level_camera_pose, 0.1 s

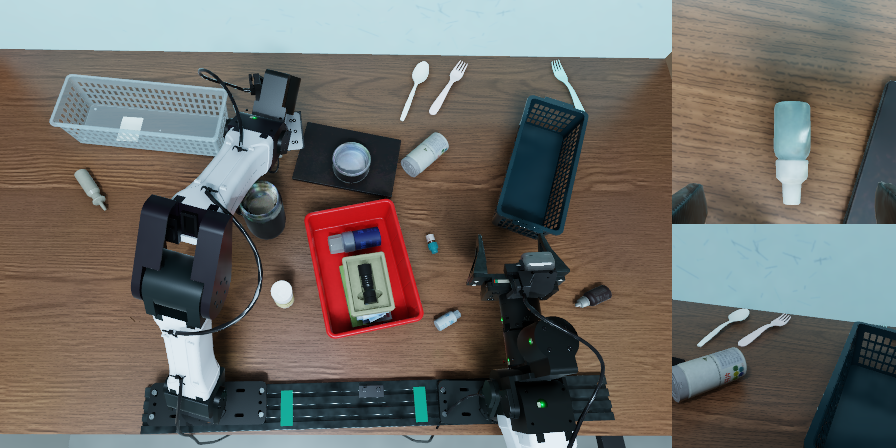R 293 703 238, 1 4 100, 99 -11 -1, 92. L -108 788 496, -8 82 57, 99 1 12, 62. Camera 891, 2 93 36, 100 -2 0
R573676310501504600599489499092 L473697374492582557599501512062

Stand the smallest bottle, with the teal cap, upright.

L474701376492582557599501513062
